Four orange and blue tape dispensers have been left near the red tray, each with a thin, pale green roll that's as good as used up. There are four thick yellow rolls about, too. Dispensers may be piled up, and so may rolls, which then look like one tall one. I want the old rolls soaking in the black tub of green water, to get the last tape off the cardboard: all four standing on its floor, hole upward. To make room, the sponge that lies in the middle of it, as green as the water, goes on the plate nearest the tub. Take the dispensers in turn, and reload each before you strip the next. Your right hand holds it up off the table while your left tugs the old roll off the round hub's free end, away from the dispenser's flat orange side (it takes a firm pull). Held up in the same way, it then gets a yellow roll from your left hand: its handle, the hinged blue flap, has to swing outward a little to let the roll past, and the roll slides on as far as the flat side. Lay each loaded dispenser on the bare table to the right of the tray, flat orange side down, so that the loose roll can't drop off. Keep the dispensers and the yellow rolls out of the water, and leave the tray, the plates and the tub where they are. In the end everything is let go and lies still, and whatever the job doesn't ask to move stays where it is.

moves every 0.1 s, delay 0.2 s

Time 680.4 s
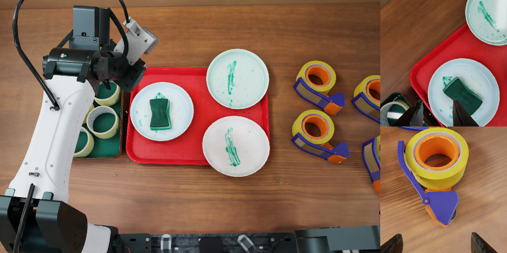C571 R616694272520577561592507461058 L468659338530582549577509437025

hold
hold
hold
hold
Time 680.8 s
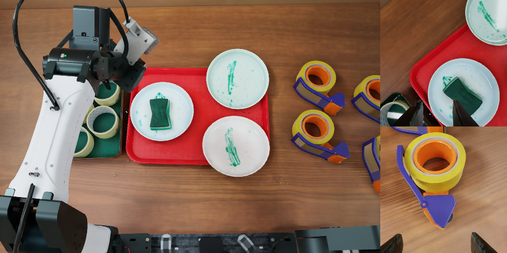C571 R617693272521576561592506462058 L468659338530582549577509437025

hold
hold
hold
hold
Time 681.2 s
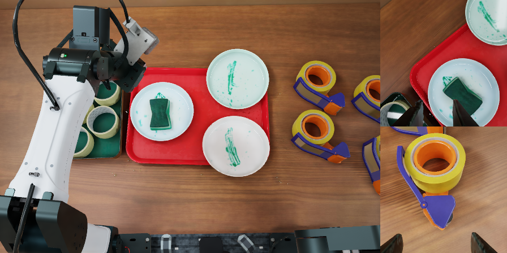C571 R617693272521576562592506462058 L468659338530582549577509437025

hold
hold
hold
hold
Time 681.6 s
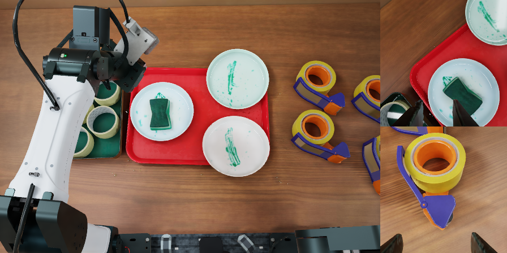C571 R617693272521576562592506462058 L468659338530582549577509437025

hold
hold
hold
hold
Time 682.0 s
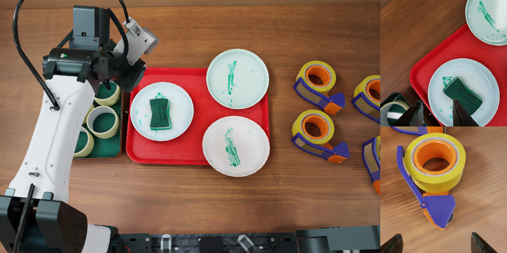C571 R617693272521576562592506462058 L468659338530582549577509437025

done
